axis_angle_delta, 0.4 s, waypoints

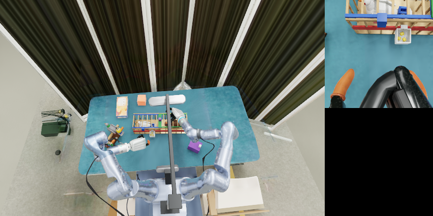R 481 -24 223, 5 94 -34, 100 -6 -2, 86, tips -45 74 132, -58 148 142, -43 77 79, -57 76 66, -73 78 57. L 333 173 166, 40 -2 -92, -4 -100 0, 87, tips 19 74 137, 32 153 142, 30 84 80, 44 81 69, 59 84 56. Camera -103 22 1354, 51 -1 -86, -6 -100 -2

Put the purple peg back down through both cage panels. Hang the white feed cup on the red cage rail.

right position: -1.1 -1.9 1.6; rotation: 0.44 -0.85 0.30 0.2; gripper: 9.3; thumb: 0.0 0.1 0.0; index: 0.0 -0.1 0.0; little: 0.0 0.0 0.0
left position: 0.0 0.0 0.1; rotation: -0.75 -0.61 0.27 0.4; gripper: 9.3; thumb: 0.0 0.1 0.0; index: 0.0 -0.1 0.0; little: 0.0 0.0 0.0
